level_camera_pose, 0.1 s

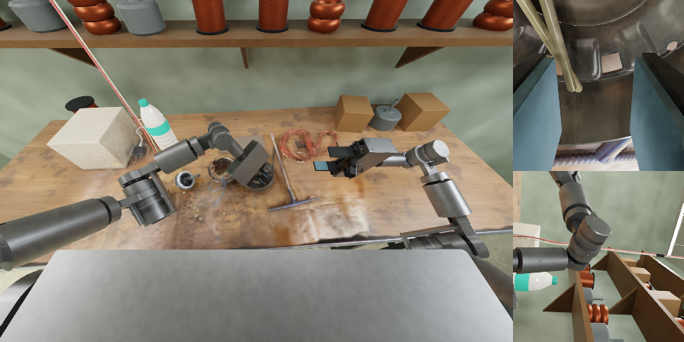R 189 358 290, -98 -16 -12, 18 -97 -16, 68. L 21 573 368, 51 86 -5, 64 -34 69, 25. Base. Head 0 54. Camera 633, -1 82 58, 100 1 0
R547590323402484488518403484068 L505643342551586495564466569025 B500500500 E500500

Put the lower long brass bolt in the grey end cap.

R547590323402484488518403485068 L505643342551586495564466569024
